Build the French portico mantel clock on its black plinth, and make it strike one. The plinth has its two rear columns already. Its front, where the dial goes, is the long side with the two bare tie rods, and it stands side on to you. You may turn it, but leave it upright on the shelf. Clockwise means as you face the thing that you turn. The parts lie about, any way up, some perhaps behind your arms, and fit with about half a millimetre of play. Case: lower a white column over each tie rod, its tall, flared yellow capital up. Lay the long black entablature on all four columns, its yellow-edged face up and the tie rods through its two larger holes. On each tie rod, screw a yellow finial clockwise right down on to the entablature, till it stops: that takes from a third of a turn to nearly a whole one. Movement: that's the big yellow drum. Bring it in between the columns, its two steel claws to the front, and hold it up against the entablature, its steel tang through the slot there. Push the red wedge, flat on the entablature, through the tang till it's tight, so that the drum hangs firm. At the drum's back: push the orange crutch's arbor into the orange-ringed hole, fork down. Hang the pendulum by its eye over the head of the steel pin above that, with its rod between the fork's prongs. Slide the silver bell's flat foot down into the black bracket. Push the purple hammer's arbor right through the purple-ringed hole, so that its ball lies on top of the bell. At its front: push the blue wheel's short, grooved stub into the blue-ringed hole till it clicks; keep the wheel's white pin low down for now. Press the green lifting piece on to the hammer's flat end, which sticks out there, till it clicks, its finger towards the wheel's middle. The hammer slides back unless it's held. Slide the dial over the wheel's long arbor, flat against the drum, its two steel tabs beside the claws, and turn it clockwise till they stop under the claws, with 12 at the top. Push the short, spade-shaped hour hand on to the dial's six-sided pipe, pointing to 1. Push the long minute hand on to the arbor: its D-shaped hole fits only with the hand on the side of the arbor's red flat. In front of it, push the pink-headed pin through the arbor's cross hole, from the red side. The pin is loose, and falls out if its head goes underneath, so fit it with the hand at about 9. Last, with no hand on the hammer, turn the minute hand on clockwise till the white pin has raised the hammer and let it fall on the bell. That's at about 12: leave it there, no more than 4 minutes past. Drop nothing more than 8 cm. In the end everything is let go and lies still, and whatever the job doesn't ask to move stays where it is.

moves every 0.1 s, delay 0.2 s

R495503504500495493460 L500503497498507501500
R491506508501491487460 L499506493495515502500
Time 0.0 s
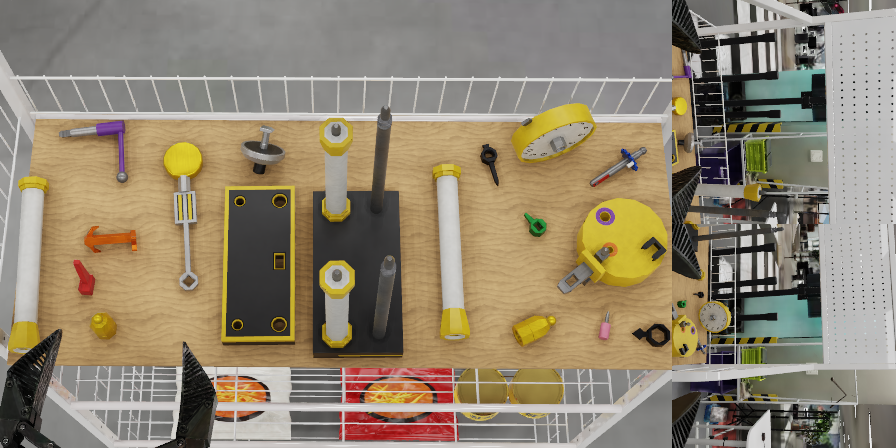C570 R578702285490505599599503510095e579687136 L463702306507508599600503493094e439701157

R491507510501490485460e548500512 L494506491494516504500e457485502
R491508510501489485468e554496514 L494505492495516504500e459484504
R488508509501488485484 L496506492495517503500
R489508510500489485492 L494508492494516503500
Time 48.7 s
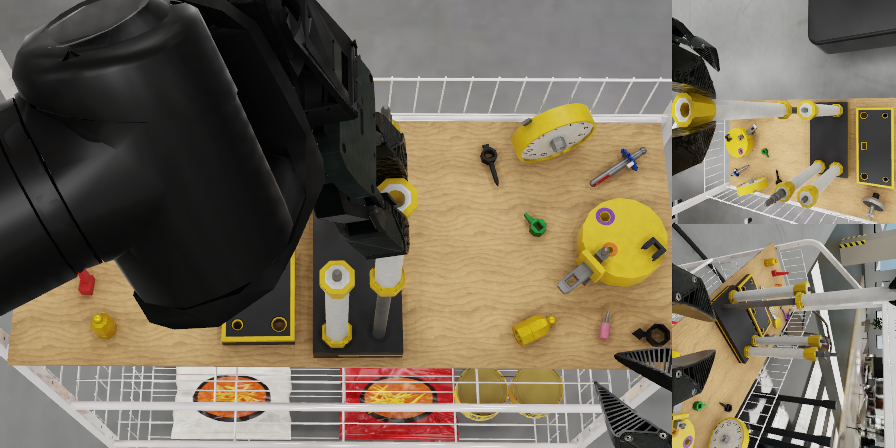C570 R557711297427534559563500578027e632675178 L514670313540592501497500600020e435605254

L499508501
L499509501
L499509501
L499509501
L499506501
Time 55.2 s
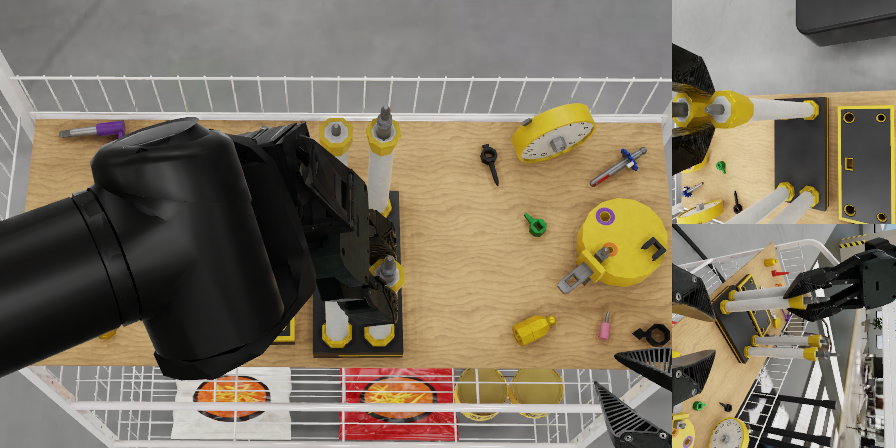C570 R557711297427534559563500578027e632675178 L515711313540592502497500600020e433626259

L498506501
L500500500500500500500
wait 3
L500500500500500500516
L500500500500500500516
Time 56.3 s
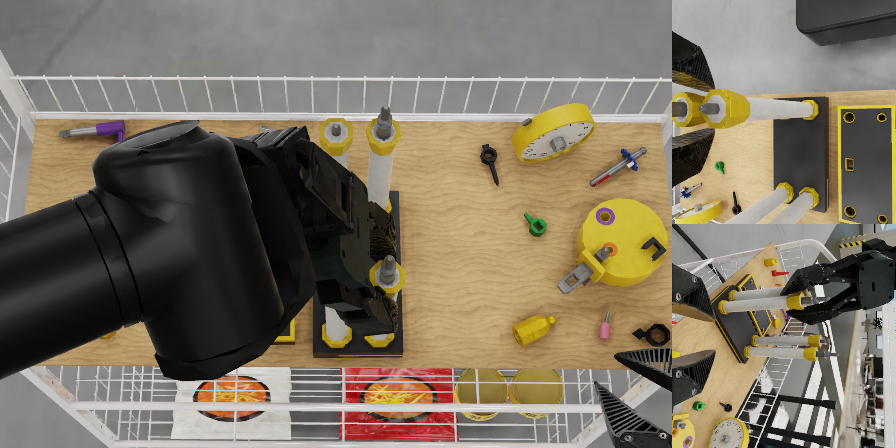C570 R557711297427534559563500578027e632675178 L515712313540592502497499600035e433627259

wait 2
L498497500
L497494500
L494485500
L491477499
L492478501
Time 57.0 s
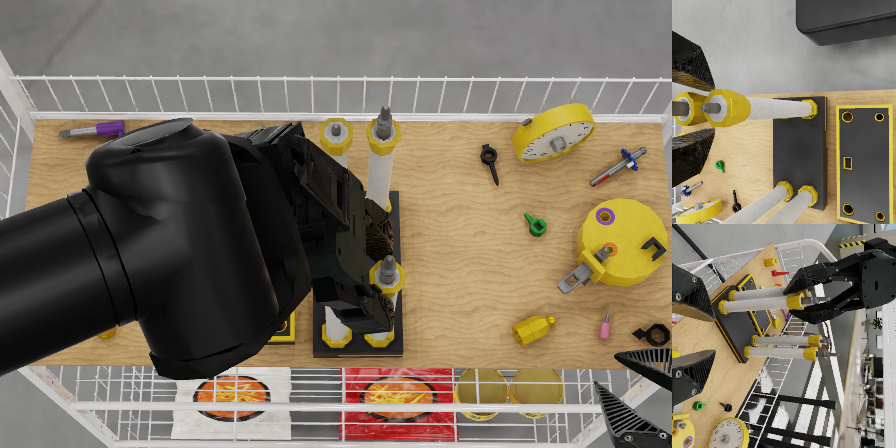C570 R557711297427534559563500578027e632675178 L514711313540592502497500600035e432626258

L494483500
L497492499
L499497499
hold
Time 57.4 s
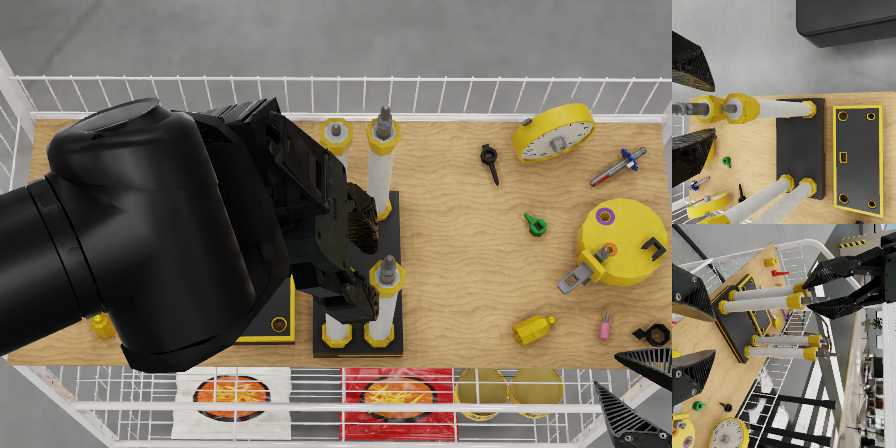C570 R557711297427534559563500578027e632675178 L511703313540592502497499600035e430622257

hold
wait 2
L494492501500502501500
L489484502501503501500
L488494506504509503540
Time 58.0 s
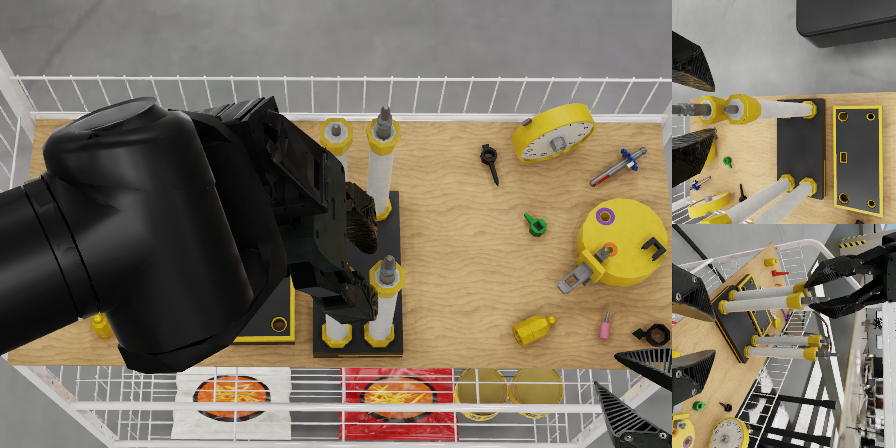C570 R557711297427534559563500578027e632675178 L510702313540592501498500600035e429621257

L489509505506515506540
L489518504505517507535
L491518505505517506517
L490519507506516506506
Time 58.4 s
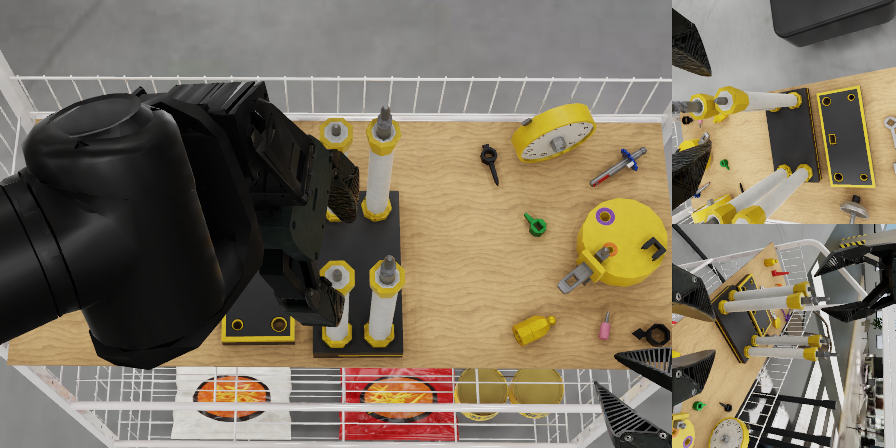C570 R557711297427534559563500578027e632675178 L506702315535594501514494599068e428619256

L489520506506517506500
L490520505505517506500
L490520505505516507500
L490520506506517507500
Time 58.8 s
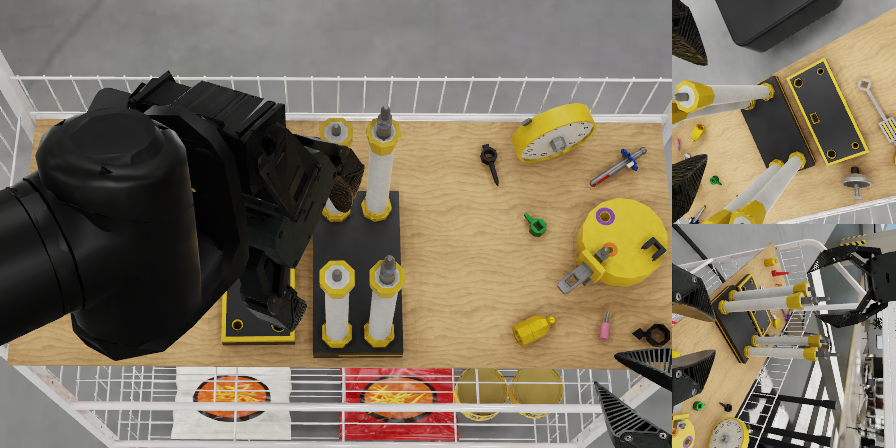C570 R557711297427534559563500578027e632675178 L501709317526596502540488591079e429621256

L490520506506517506500
L489520506505516506500
L490520506505516506500
L490519506506517506500
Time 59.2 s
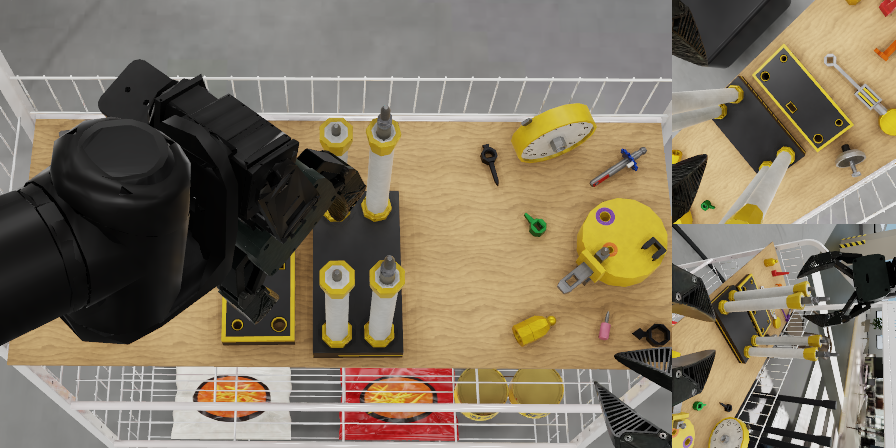C570 R557711297427534559563500578027e632675178 L497717320518598505563485576079e431623257

L490519506506517507500
L490519506505516507500
L490519507505517506500e515494503
L489520507506517506500e517491503
